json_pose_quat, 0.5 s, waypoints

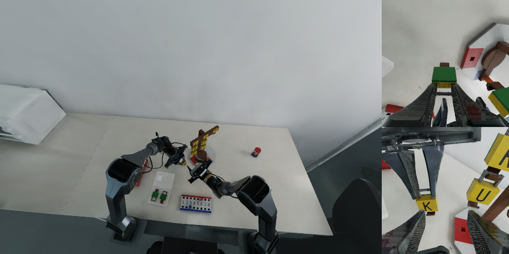R 337 26 92, 69 65 -32, 72 -65 24, 57. L 345 91 92, 4 -43 -90, 73 -61 32, 26. Camera -56 18 917, 63 4 -78, 10 -100 2
{"right": {"position": [0.337, 0.026, 0.092], "rotation": [0.144, -0.709, -0.394, -0.567], "gripper": 0.057}, "left": {"position": [0.345, 0.091, 0.092], "rotation": [0.209, 0.894, 0.391, -0.068], "gripper": 0.026}}

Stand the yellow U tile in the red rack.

{"right": {"position": [0.367, -0.006, 0.127], "rotation": [0.236, -0.711, -0.279, -0.600], "gripper": 0.058}, "left": {"position": [0.302, 0.162, 0.109], "rotation": [0.127, 0.986, 0.106, -0.004], "gripper": 0.015}}
